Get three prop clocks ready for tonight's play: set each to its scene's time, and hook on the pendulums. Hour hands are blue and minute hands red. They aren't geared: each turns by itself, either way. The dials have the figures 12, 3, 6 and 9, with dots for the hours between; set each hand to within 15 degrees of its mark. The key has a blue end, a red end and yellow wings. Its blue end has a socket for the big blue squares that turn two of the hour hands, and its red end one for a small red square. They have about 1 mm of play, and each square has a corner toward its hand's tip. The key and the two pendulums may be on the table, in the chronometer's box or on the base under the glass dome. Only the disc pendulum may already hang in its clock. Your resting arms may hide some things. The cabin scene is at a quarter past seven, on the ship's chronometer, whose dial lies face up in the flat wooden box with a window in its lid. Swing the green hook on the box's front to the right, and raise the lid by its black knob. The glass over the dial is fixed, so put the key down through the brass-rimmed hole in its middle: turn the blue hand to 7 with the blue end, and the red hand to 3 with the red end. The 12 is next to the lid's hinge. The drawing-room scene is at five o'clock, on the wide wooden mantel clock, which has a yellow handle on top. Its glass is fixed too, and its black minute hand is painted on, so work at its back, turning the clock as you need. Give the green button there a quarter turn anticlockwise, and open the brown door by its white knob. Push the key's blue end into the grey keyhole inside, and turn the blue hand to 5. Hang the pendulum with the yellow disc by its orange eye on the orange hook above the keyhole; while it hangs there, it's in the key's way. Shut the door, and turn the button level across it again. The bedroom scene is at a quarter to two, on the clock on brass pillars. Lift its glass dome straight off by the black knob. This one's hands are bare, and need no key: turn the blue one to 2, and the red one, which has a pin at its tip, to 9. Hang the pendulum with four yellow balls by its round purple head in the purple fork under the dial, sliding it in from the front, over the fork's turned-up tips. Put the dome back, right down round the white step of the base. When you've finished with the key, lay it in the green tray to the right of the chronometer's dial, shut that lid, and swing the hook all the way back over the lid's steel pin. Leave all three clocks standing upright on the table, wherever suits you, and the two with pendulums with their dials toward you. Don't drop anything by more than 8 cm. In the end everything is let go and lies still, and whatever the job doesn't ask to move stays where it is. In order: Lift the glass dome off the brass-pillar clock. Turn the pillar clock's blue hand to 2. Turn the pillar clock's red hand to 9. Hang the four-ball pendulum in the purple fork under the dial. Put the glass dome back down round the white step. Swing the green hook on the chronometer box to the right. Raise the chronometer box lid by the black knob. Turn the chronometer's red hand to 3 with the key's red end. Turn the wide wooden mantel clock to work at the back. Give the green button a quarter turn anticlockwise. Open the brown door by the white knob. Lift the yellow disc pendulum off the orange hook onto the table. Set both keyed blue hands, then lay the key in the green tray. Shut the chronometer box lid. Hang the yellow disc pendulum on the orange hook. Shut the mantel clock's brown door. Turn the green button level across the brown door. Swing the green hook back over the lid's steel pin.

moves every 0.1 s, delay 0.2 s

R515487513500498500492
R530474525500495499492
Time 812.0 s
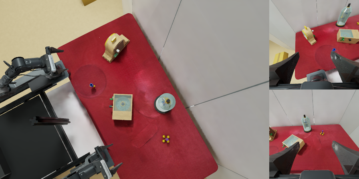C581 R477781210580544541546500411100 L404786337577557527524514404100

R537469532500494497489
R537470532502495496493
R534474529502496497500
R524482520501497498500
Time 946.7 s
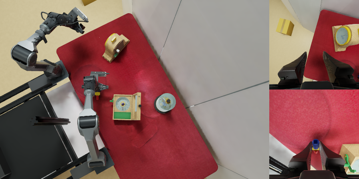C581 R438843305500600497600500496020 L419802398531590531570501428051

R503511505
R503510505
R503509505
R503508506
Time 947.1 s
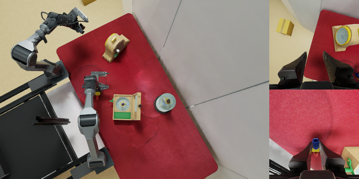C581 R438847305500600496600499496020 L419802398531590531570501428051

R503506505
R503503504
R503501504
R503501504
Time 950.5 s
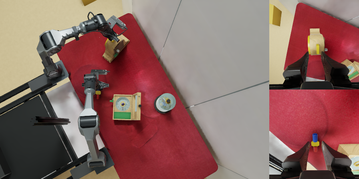C581 R440839307500600498600500496036 L466801378513599511574498433038

R499499501500500500500 L503500494501499503500
R499500500 L501500496
L499500498
L497500499
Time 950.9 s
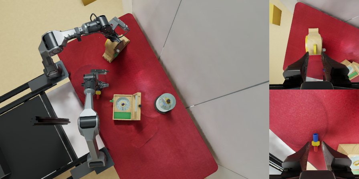C581 R439838307500600498600500496036 L469801376512599511575499433038

L497500499
L497500499
L497500499
L497499499
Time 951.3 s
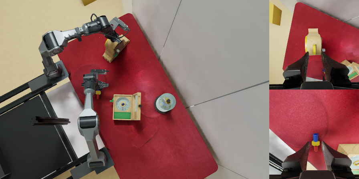C581 R439838307500600498600500496036 L469801376512599512575499434038

L498499499
hold
hold
hold
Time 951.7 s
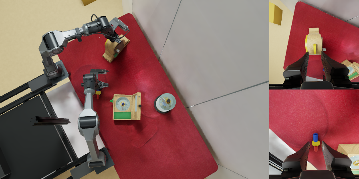C581 R439838307500600498600500496036 L468801376510599512575500434038

L501507502
L502513503
L501516503
L502518504
L502516504
L502514503
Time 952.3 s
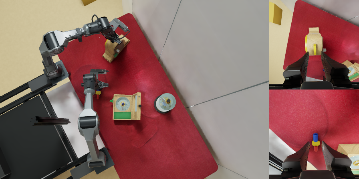C581 R439838307500600498600500496036 L468804376509599512575501434038

L501510503
L501510503
L501511503
L501513503
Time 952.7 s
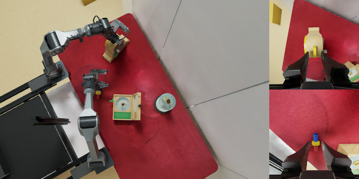C581 R439838307500600498600500496036 L469807376509599512575501433038

L501512503
L501508503
L500505502
L500504502
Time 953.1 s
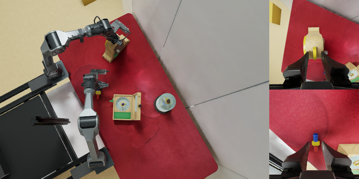C581 R439838307500600498600500496036 L469809377509599512574501433038

L500504502
L500504502
L500503502
L500502502
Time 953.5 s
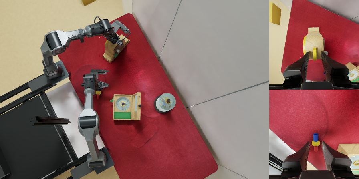C581 R439838307500600498600500496036 L469810377510599512574501433038

L499501501
L499501501
hold
L500500500500499500463
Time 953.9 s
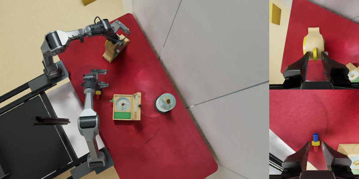C581 R439838307500600498600500496036 L469810377510599512575501433038

L500500500500499500463
L500499500500500500478
L500499500500500500492
L500500500500500500492
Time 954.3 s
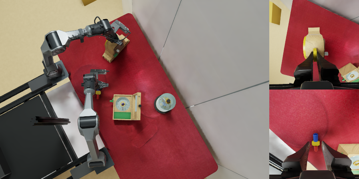C581 R439838307500600498600500496036 L469811377510599512575501434009

L500500500500500500492
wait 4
R491500511505504504500
R481500521511508507500
R474498530515512510500 L500487500
R471497534517514512500 L499475499500501499492
R472495532517514513500 L498475500500508499492
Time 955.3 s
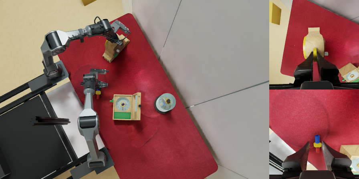C581 R435838312496600506599505490036 L469811377510599512575501434009

R475494531516515513500 L497477501501515498492
R477492530516515513500 L496478502501520496492
R478490531515516513500 L495479500501523495492
R480494530514516513500 L494480498501525495492
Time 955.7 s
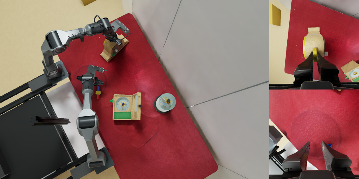C581 R427838322485596524595521476036 L467810378508599510567502426009

R482497531513517513500 L494480497501525495492
R485500530513517513500 L495480497502525495492
R487501529512518513500 L494481497502525494492
R490499528512518513500 L494481497502526494492
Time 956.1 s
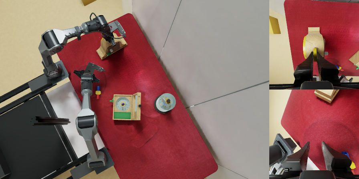C581 R421836330479590539587536465036 L463809378508599506549502413009

R492497527512519512500 L495481497501526494492
R495496526512519512496 L495480497501526494492
R497495525511519512500 L494480497501525494492
R500495524511519512500 L494480496501525495492
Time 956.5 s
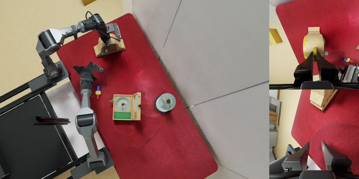C581 R417836340477579556571554453035 L458810378510599502520500402009

R503495523511519512500 L494480496501525495492
R506495522511520511500 L494480496502525494492
R508495520511520511500 L493480496501525494492
R511495518511520511500 L497480497501517494492
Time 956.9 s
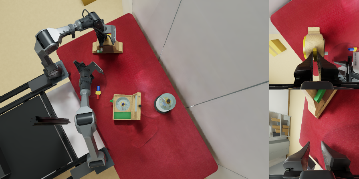C581 R417835348480570569552567447033 L454810378511599498493499400009

R513494516511520510500 L502480497501509494492
R516495513511520510500 L506489497501503495492
R520495511511521509500 L507499497501501495492
R522496508511521509500 L506497496501501494492
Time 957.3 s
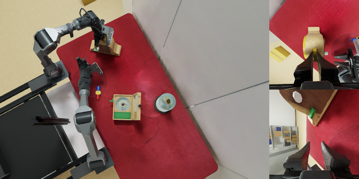C581 R419834353487561578534577446033 L452810378510599496478498402009

R524496506511521508500 L504496496501500494492
R524497504510520508500 L504497497501500495492
R522497503509518507500 L504498497501500496492
R518497503507515505500 L504498497500500496492
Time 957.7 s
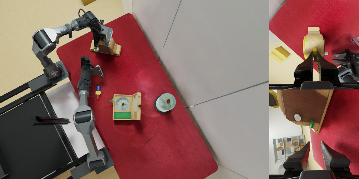C581 R425833356500551586513585449033 L451810378512599497478499402009

R515496502506512504495 L505499497500500497492
R513495501506511503495 L505499497
R512493502506510502500 L505499497
R512492503506510502500 L505500497
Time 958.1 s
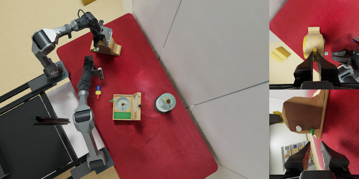C581 R430833356510546588500589454029 L451810377513599497478500402009

R512492503506509502500 L505500497
R509492503505507501500 L505500498
R506493502504504500500 L505500498
R504494501503502500500 L505500497
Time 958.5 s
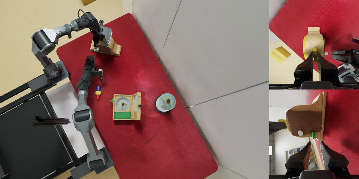C581 R433832357518542589492591459028 L451810377513599497478500402009

R504495501 L504500498
R503495501 L504500498
R503495501501501498500 L504500498
R503496500 L504500498
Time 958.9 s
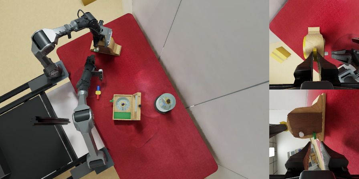C581 R433831357518541589489591460028 L451810377514599497478500402009

R502497500 L504500498
R501497500 L504500498
R501498500 L504500498
L504500498
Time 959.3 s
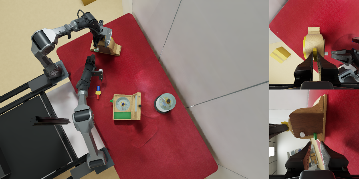C581 R434831357519540590491592461028 L451810377514599497478501402009

L504500499
L504500499
R500498500 L504500498
L504500498
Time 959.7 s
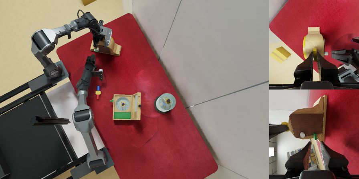C581 R434831357519540589491592461028 L451810377514599497478501402009

L504500499
L504500499
L504500499
L504500499
L504500499
L504500498
L504500499
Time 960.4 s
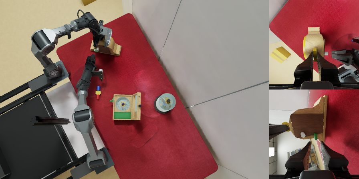C581 R434830357519540590491592461028 L451810377514599497478500402009

R501505510 L504500499
R503508518 L504500498
R503511520 L504500498
R502517516 L504500499
R504519513 L504500499
R503518512498499499500 L504500498
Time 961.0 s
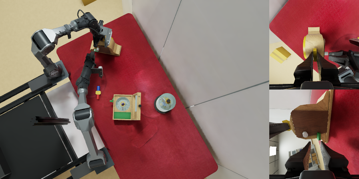C581 R434830363519538591491593463028 L451810377514599497478500402009

R502515509 L504500498
R502513508 L504500499
R503512507 L504500499
R503511505 L504500499
